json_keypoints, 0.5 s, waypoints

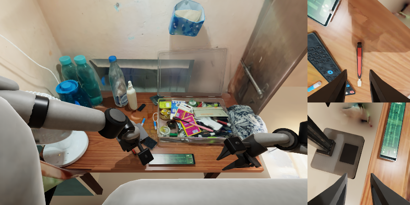R 274 -173 113, -16 62 -77, 97 25 0, 32. L 373 144 57, 14 9 -99, -57 82 -1, 31. Base. Camera 65 61 619, 70 -1 -72, -1 -100 0
{"right": {"points": [293.0, -247.5, 204.9, 248.6, -179.4, 113.0, 298.9, -166.4, 113.0]}, "left": {"points": [356.4, 132.9, 175.2, 359.0, 164.5, 56.7, 387.7, 122.9, 57.0]}, "base": [0.0, 0.0, 0.000]}

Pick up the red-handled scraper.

{"right": {"points": [362.1, -256.2, 205.8, 325.4, -153.2, 149.9, 377.5, -147.2, 151.3]}, "left": {"points": [355.2, 134.5, 171.6, 357.1, 166.5, 53.1, 386.7, 123.9, 53.4]}}
